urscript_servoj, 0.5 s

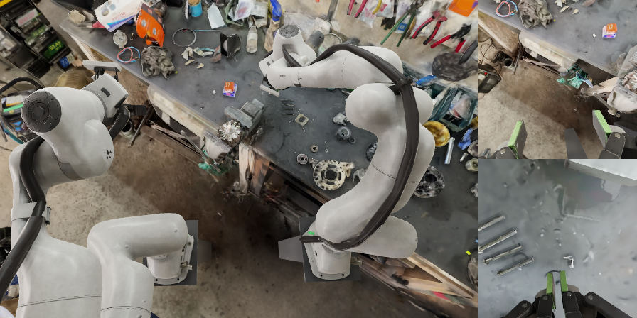R joints -16 43 33 -99 -31 132 -123, 646 -152 44, 0 0 -100, 41 91 0, 10. L joints 5 -63 5 -160 0 127 11, 354 354 401, 50 -1 -87, -2 -100 0, 87. Camera -45 32 1088, 33 0 -94, -3 -100 -1
servoj([-0.2809, 0.7584, 0.5844, -1.7232, -0.5399, 2.3095, -2.1502]) # right
rq_move(225) # right
servoj([0.0877, -1.0955, 0.0890, -2.7951, -0.0032, 2.2169, 0.1907]) # left
rq_move(1) # left

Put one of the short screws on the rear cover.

servoj([-0.2347, 0.7992, 0.5743, -1.6458, -0.5391, 2.2769, -2.1262]) # right
rq_move(0) # left
